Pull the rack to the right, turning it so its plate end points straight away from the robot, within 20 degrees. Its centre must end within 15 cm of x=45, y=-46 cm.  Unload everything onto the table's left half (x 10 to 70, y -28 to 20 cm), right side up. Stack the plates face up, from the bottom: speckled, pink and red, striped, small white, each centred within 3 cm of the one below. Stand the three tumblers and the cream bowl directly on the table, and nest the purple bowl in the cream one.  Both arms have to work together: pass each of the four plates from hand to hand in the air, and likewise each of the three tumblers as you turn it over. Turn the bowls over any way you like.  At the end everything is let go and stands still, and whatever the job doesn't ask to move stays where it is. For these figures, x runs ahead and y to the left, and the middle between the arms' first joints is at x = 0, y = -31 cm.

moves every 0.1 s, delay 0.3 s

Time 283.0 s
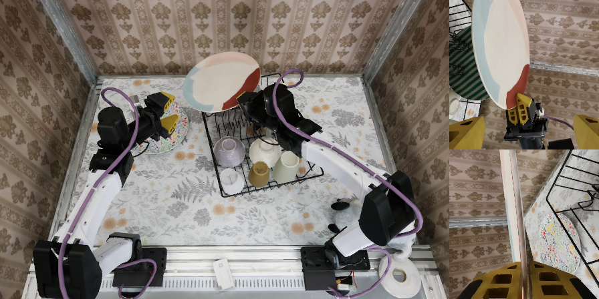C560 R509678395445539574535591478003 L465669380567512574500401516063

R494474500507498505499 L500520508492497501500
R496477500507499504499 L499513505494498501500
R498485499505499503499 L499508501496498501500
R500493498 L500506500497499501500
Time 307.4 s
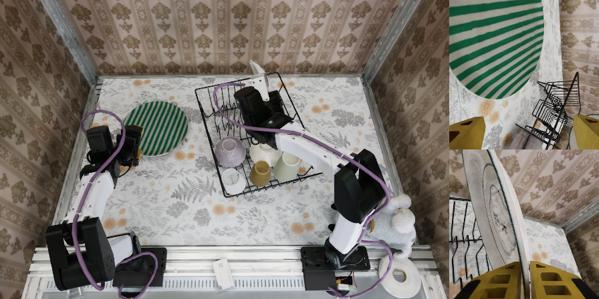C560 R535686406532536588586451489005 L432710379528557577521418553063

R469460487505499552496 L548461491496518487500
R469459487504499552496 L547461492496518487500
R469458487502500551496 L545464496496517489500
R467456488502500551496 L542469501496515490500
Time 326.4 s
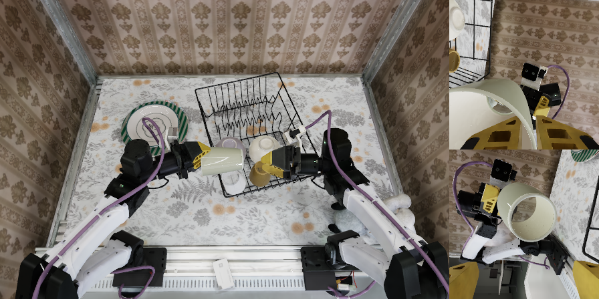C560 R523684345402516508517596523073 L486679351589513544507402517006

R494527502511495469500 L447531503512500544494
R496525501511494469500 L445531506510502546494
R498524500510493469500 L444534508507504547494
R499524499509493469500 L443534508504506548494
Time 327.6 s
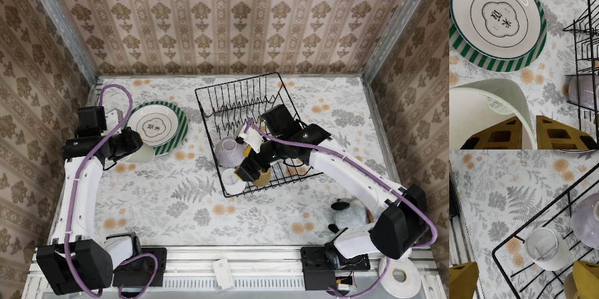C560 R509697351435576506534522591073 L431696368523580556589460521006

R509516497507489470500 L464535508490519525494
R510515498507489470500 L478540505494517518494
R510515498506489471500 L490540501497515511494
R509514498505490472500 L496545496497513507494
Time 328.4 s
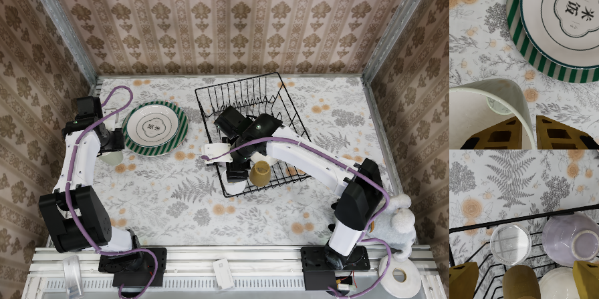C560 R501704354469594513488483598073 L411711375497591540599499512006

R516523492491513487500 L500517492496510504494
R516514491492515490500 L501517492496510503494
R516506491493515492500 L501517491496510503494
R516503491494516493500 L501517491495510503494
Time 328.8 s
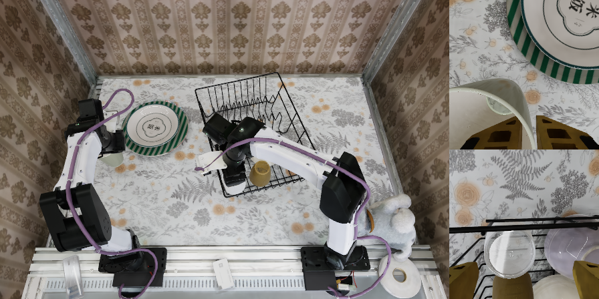C560 R499714354482598510472485595073 L411714375496591540599499511006

R516502491494516493500 L500514492496509503494
R516502491494516493500 L500508496498508503494
R515502491494516493500 L500504498499507502494
R515502491494516493500 L500501500500505502494
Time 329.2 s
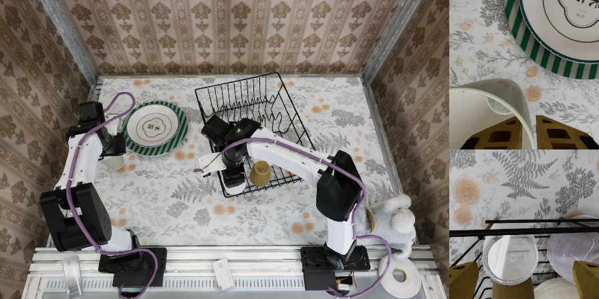C560 R499716354484598510471486595073 L411717373496592538600500509006

R514502491494515494500 L500499501500503501494
R513502491494515495500
R510502493495513496500
R507501495496512497500
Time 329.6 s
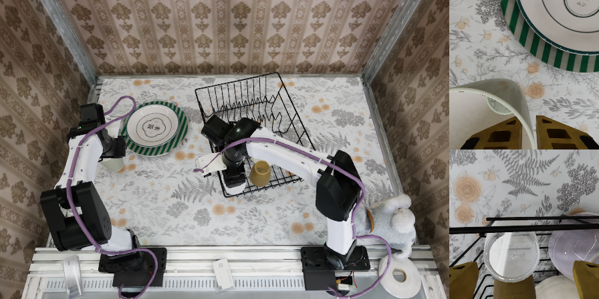C560 R500716354486599509472487595073 L411719372497593537600503503006

R503501497498510499500
R501500498499507500500
R500500499499505501500
hold
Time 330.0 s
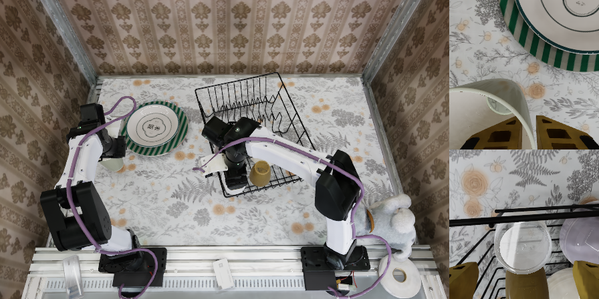C560 R503716352491599506478492597073 L411719373497593537600503502006

hold
hold
hold
R500506502499500499500 L500505499498499500494
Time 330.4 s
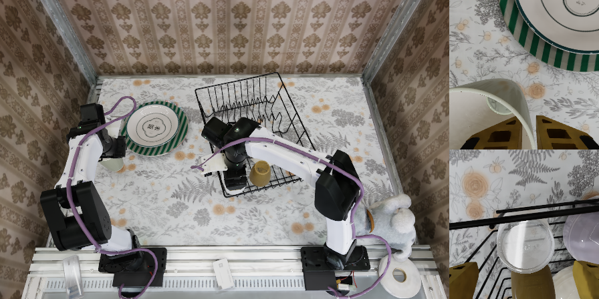C560 R503716352491599506483493598073 L411719373497593537600503502006

R500513503498500497500 L499511499495499499494
R500523503496500495500 L499515499493499499494
R501530503495500493500 L500516499493500499494
R500528502496500494500 L499509500496500499494
R500523502497500495500 L499503500
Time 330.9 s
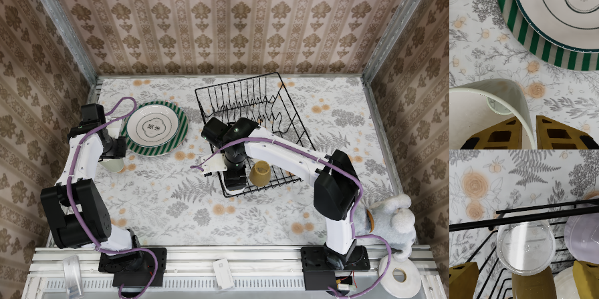C560 R503718352493600505484494598073 L411721372497594534600502502006

R500514503498500497500
R500510503 L499497501
R500508503499499499460 L499497501500499500530
R500505503500498499460 L499497501500499500530
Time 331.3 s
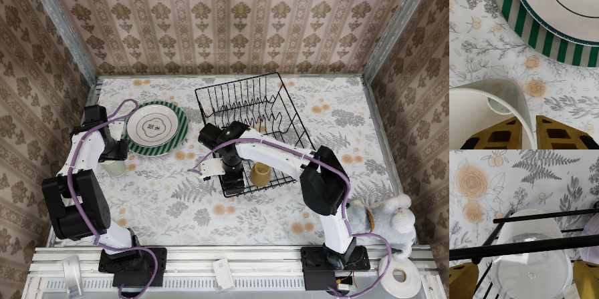C560 R503726352499600500484500599073 L411725372498596530600501501006

R501501502500498500460 L499492500501500501523
R502499502500498500460 L500488499503500501500
R505485501502498502460 L502476497507500501500
R507471500504498504490 L503462497512500502500
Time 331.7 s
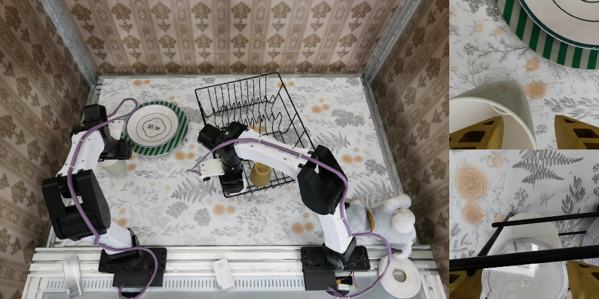C560 R503727352500600499485501599062 L411724373498595531600501501034

R510450498507498508490 L511450495516500498500
R512430497510498512490 L520447492518500493500
R511418497513498516490 L534455486516499483508
R508417498513498517490 L547464481515499475508
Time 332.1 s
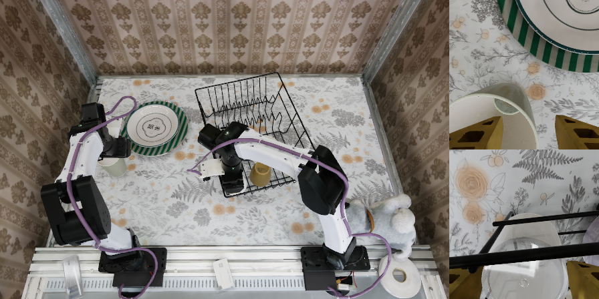C560 R503727351500600499485501599062 L411721373497594535600502502035

R501427501512499521490 L555472476512500469505
R494437503510500526490 L558480472509500466500
R493452502507503532490 L560483472506502464500
R489462501505504539490 L560482473505504463500
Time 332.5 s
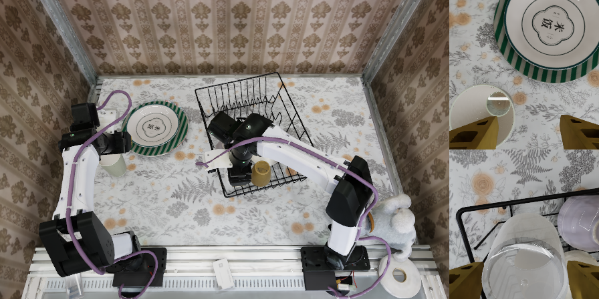C560 R505706350486599509485489598062 L416704372503585553600495504042

R488469500503504544490 L559481473504505463500
R484467502503504548490 L558479473504506463500
R481462503505502550490 L558478474503508463500
R481457502506500552490 L556475476503509464500
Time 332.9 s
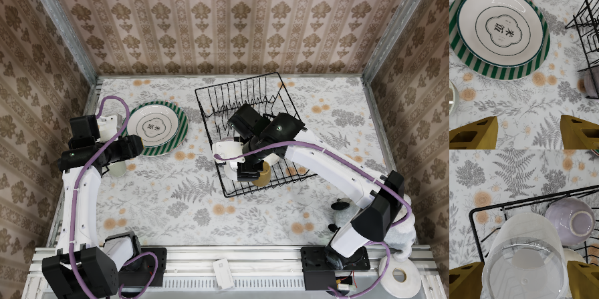C560 R508694349467593516493481598062 L430697365525574563594465503043

R481453501508497553490 L555472478503511464500
R484450500509495553490 L554471478503512465500
R487447498512492552490 L553469478502513466500
R490445496514490550490 L552468478501513467500
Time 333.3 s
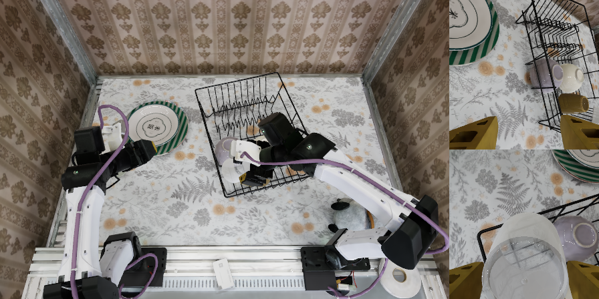C560 R510694347435574517510485598062 L446690357552557563575434498043

R493445493516488547490 L550466478500514467500
R496444491517487544490 L549466477500515467500
R499446489518486540490 L548465476498516468500
R502447487520486537490 L548463474497517468500
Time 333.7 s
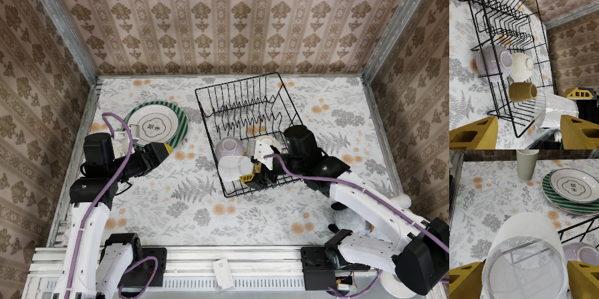C560 R510692346412544518517492598062 L461683351573538557551414492043

R504449485521486533490 L546465477495516471500
R505455484521486530490 L544469479494514473500
R506463484519487526490 L538479487493510480500
R508467483519487523490 L533488495494505486500
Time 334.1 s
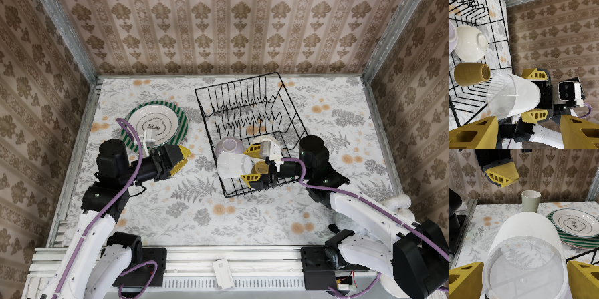C560 R510688346402514514513494599062 L477677345588518543523403493043

R508471484516489519490 L522497502495501492500
R508476486514491516490 L514501502497500496500
R507481488510494511490 L506500502500499497500
R507487491507497507490 L503498499502499497500
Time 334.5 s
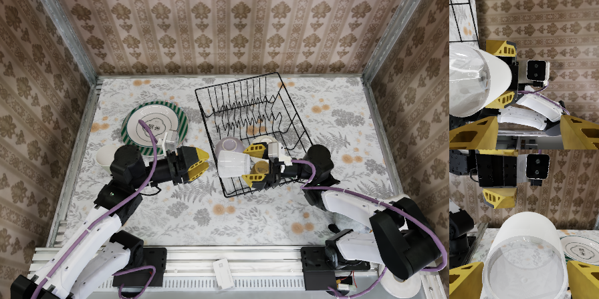C560 R511685345400494505506493600062 L490672340596505529505400500043

R507487492507498505490 L502497498503499497500
R506490494507499504490 L501498498503500498500
R505491495507500504490 L501499498503500498500
R505492495507500504490 L501499498503500498500
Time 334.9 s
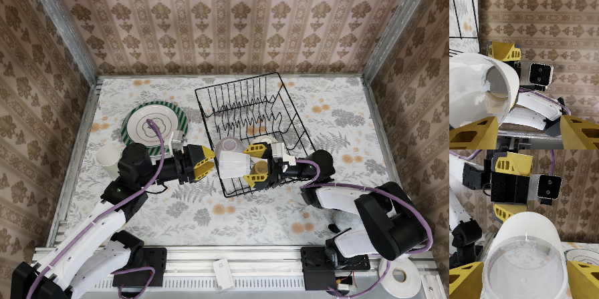C560 R511683344401487499500493600062 L492673341596506529505400505043

R505492495508500503490 L501500498503500499500
R505492495508500503490 L500500498
R504492496507500503490 L499498499
R503493496506500503490 L499499499
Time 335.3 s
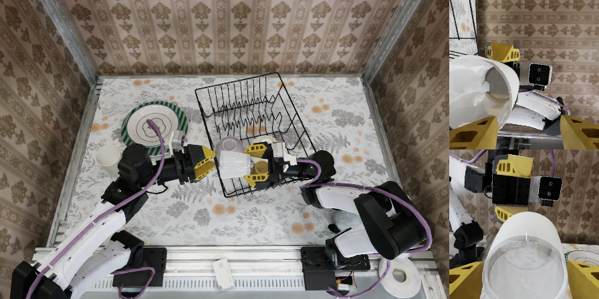C560 R511683343401486499500493600062 L493673341596505529504400504043

R502494497505500502490
R501497498
hold
hold
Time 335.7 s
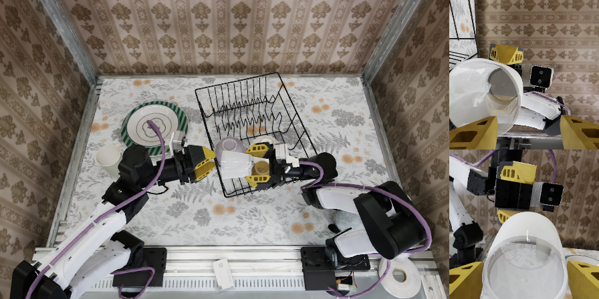C560 R512681342401484498500488599062 L493673341596504529503400503043

hold
hold
hold
L508498506501496497500
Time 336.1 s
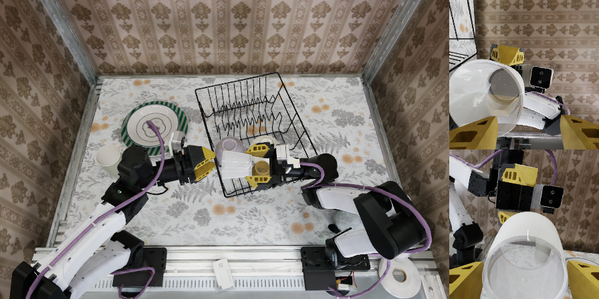C560 R512681342401483497500486599062 L492672340596504529503400503043

L516496512503491494500
L524499513501493495500
L527502515499494496500
L521504514497496498500
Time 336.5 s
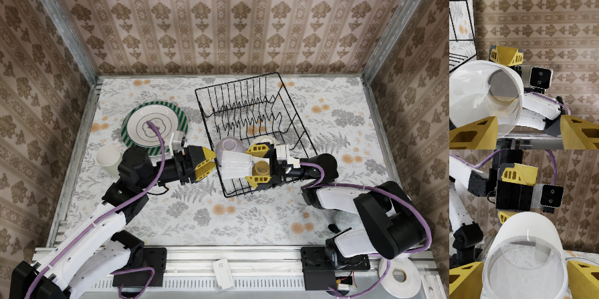C560 R512681342401483497500486599062 L494672340595502530502400500043

L514501510497498499500
L506493506499498498460
L504491504499499497460
L504492504499500498477
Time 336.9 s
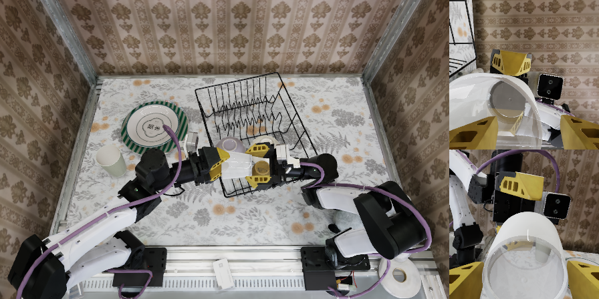C560 R512681342401483497500486599062 L502676342595503532502400502043

R500497502502501501460 L503497504496500499494
R500498502503501501460 L503498504495500499495
R500498502503501501460 L503498504495500499495
R500499501502501500528 L503498503495500499495
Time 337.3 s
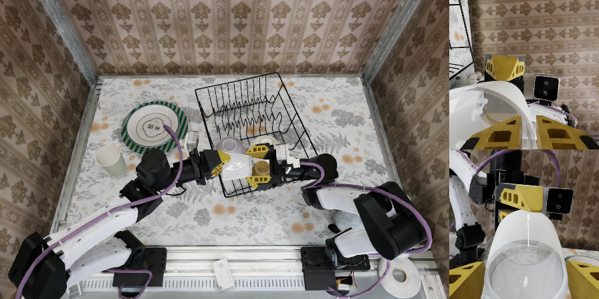C560 R512682342401484497499489599061 L502675343594501533501400498005

R499501500501500500528 L502498502495500499495
R503506500497499496524 L499500500495501500495
R507512500491498492500 L496500498499501501495
R518516501485499487500 L483507498500500505495
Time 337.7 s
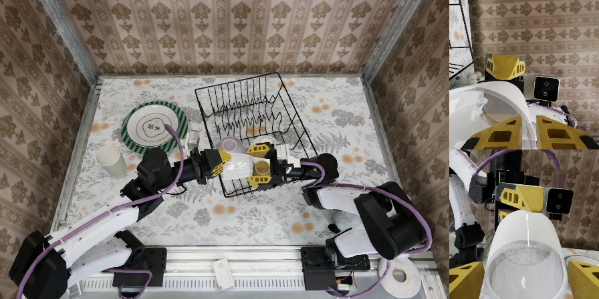C560 R513682342401484497500487599075 L503675343594501533501400501005

R527521503479500484500 L472515497500498509495
R525526506473505483493 L455523497503493517495
R518530508469509483493 L447532493506491524495
R510533509465512483495 L445539490508490531495
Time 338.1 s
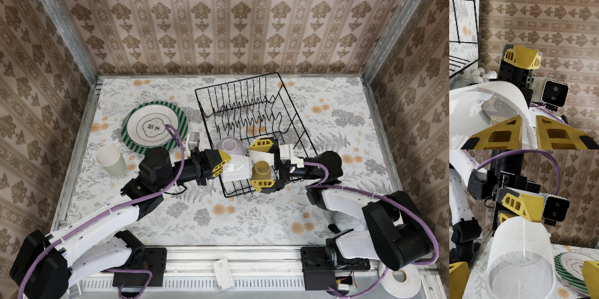C560 R516681343401488501502486599088 L501678344594507535503401510005

R508533513465517482500 L445543490508490536495
R508535514464520480500 L445541491509491539495
R509535513464522479500 L444536494510492540495
R510534510465522477500 L443534494509494542495
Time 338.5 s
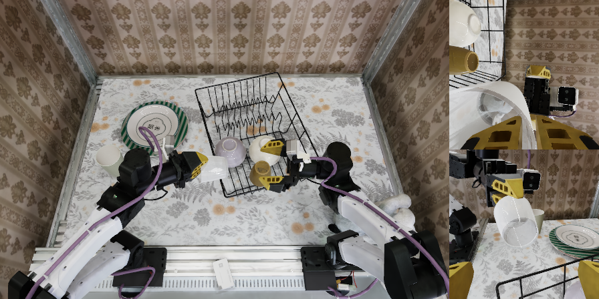C560 R522684345400501510510499600081 L487681345587518546516402509005

R510533508466521476500 L444533493508495543495
R512530506468521474500 L444532493506498544495
R513529506470521473500 L443531492505499544495
R513531505470520471500 L442529493502501544495
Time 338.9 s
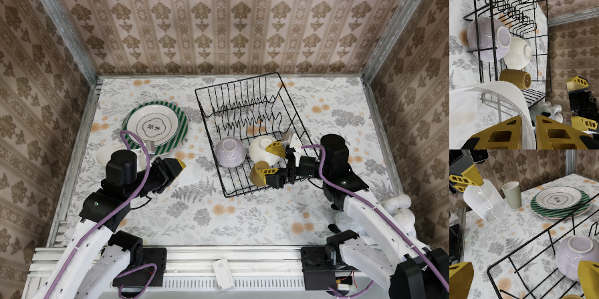C560 R525690351408527530536522591081 L468691345567545559550414509005

R515532504470520470500 L443528493500503544495
R516530503472520469500 L443527494497505544495
R517527502473520468500 L443529496494507544495
R516525501475519468500 L441530497491508543495
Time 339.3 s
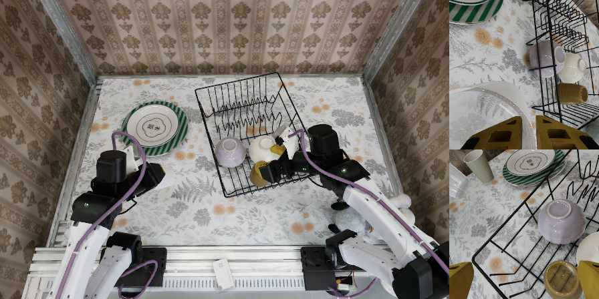C560 R527695354425555537557526578081 L451698344541565565578438513005

R516523500477519467500 L441528497489510543495
R514523500479517468500 L445527499489511539495
R512523500480515470500 L450526500489512535495
R509528499481513476500 L464532501492512526495
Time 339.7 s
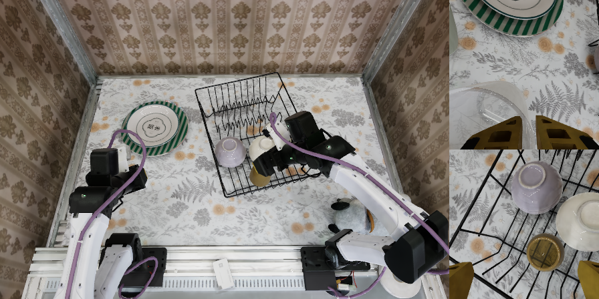C560 R528699358451581533575518564081 L434706345512580559595473517005

R506533497482510481500 L476539502494511519495
R505535493484508486500 L489545498495510512495
R502534492485506489500 L494543496497508508495
R501524492489505493500 L496531496498506505495
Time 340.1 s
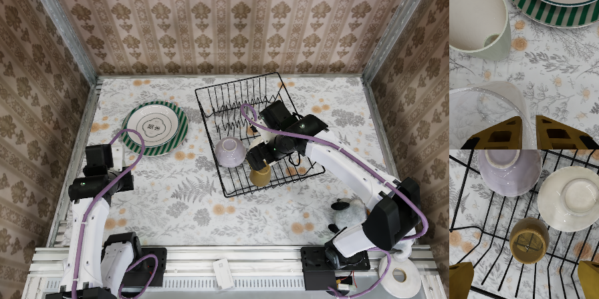C560 R528704362475593526583506556081 L421712346492586551599500515005

R501516491491505495500 L497522495498505504495
R501509491493505496500 L497512497499504504495
R501507491493505497500 L497510497499504503495
R501507491493505497500 L498510495498504503495
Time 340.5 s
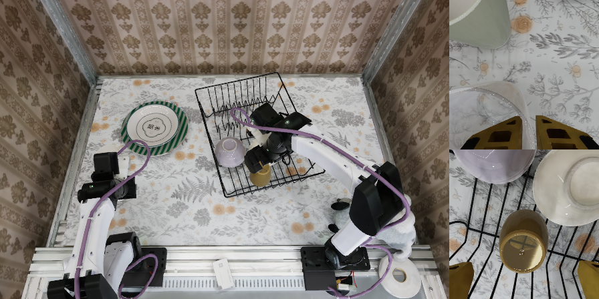C560 R529713362486598517584503553081 L419725344490589545599507509005

R501507491493505497500 L498510494498504503495
R501507491493505497500 L499511494497504503495
R501506492494504497500 L498511494497504503495
R501503494496503498500 L498508495498504502495
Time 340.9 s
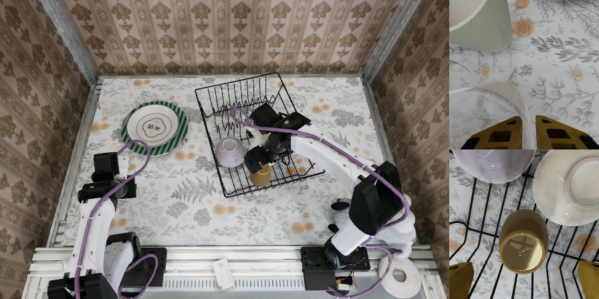C560 R529714362487598517585502553081 L419725345489588547599507509005

R501500497 L499504497499503502495
hold
hold
hold
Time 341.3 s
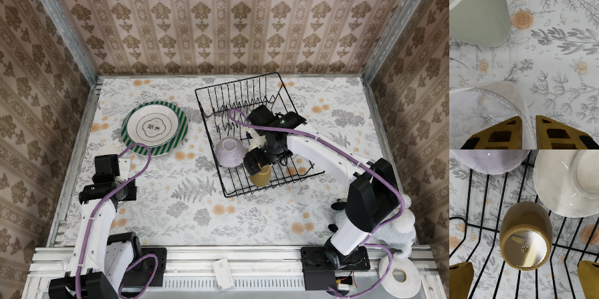C560 R529715360490599512587503550081 L419728343489589545599509507005

hold
R499507502499499499500 L501503499497500499495
R498513503497499498500 L500508498493499498495
R498522503495499496500 L500513498488499497495
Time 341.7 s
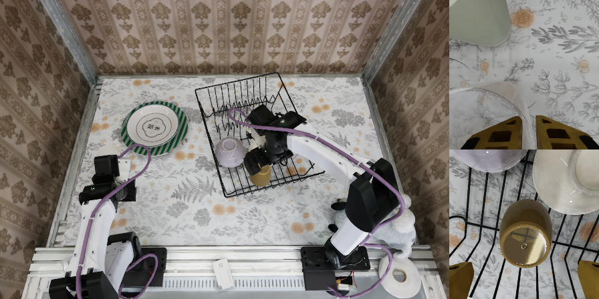C560 R530715360491599511587503549081 L418728343488589545599510505005

R498526503493499495500 L500515499485500496495
R499527502493499495500 L500512501487500497495
R499525502494499495500 L500505504491500497495
R500519501495499497500 L501501503495500498495
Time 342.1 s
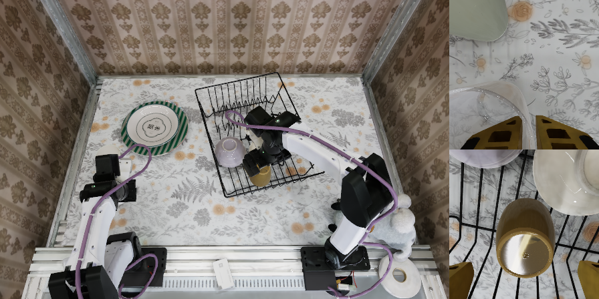C560 R529720360494600507587502549081 L418731342489592539599510505005

R499512501497499498500 L501501501496499498495
R499506501 L501500499497499498531
R499502502 L501500499497499498531
R499501501500500501460 L501494499501499499522
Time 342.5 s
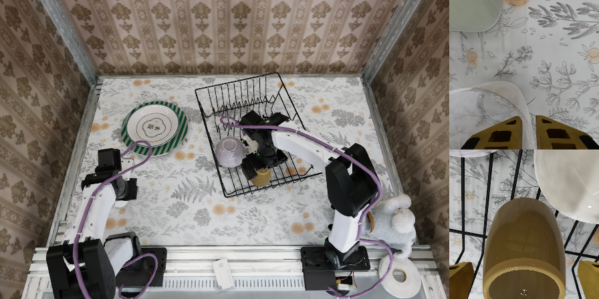C560 R530728360501600499587500549081 L418734343491595530600509504005

R499501501500499501460 L501488500505499499500
R500500501501499501460 L502476499513500501500
R500499501501499501460 L502465498520500502500
R501491499502499502460 L505457494521500500500
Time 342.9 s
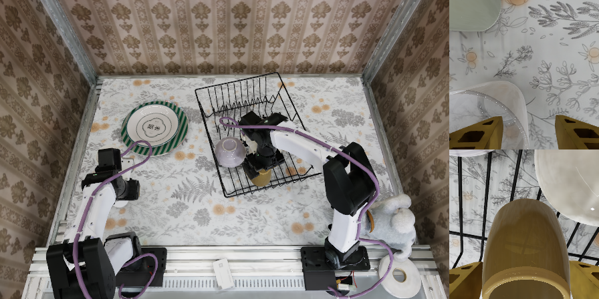C560 R529729360501600498587500549062 L418734343491595530600509504035

R502483498504499503490 L508457489517501498500
R504464496508499506490 L518462489510501490508
R506445493513499508490 L527459493509502483508
R507427491517499511490 L537461497510502474505
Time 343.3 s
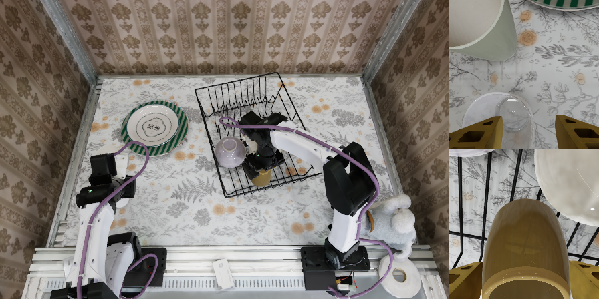C560 R529729360501600498587500549063 L418722346487585552599512506035

R508422488518499512490 L544468496510502468500
R503428489516500515490 L549475494508503465500
R497435492515500518490 L550474494507504463500
R489449492510501526490 L551470494507506462500
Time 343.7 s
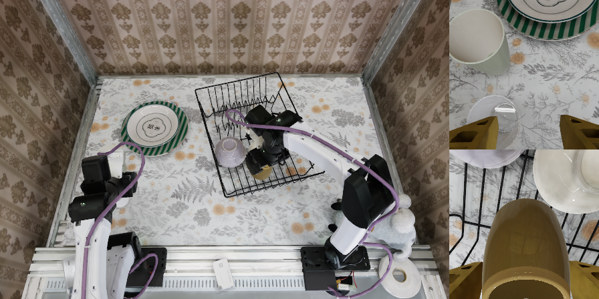C560 R530714359491599511587502549063 L423708345496576565600500507042

R481458492507502533490 L550468494506506462500
R477467490503501540490 L550467495505508462500
R474473492502501543490 L550464495505509462500
R472472493502499546490 L548462497505510463500
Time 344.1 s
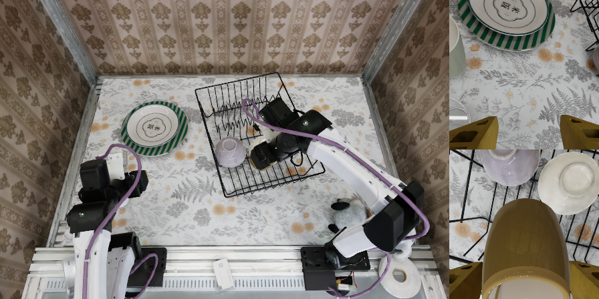C560 R530698357479595523586507550063 L433704344516568571596473504042

R469468493503497548490 L547462497505511463500
R469462493504495549490 L547463497503512464500
R469458492506492549490 L546465496502513464500
R470455491507489548490 L546466495500515464500
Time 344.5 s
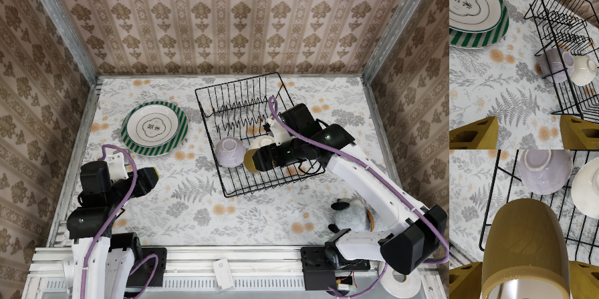C560 R527694352451584522582536545063 L445697343540556572583444498042

R473453489509486547490 L544464494500515465500
R476453487510484545490 L544462493499517466500
R479453485511483543490 L544460491498518466500
R482458484510484537490 L543459491497519467500
